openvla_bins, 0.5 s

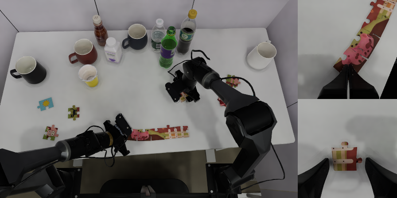R 147 -26 901, -1 36 93, -51 -81 30, 66. L -87 142 836, 42 4 90, 57 77 -30, 0. Camera 848, 2 -35 -94

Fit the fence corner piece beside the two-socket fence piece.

128 128 128 128 128 128 165 128 128 128 128 128 128 0
